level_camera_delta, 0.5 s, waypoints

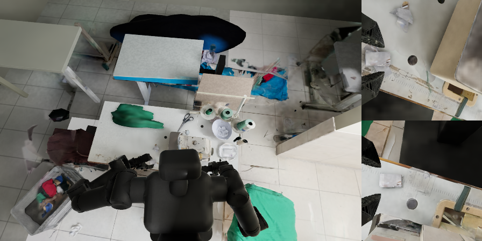R 216 1393 103, -14 99 -3, -16 1 99, 46. L -230 1403 170, 47 87 16, 33 0 -94, 43. Camera 1451, -1 94 34, 100 1 0

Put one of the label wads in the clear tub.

R488500500500499501500 L500501501501501499501
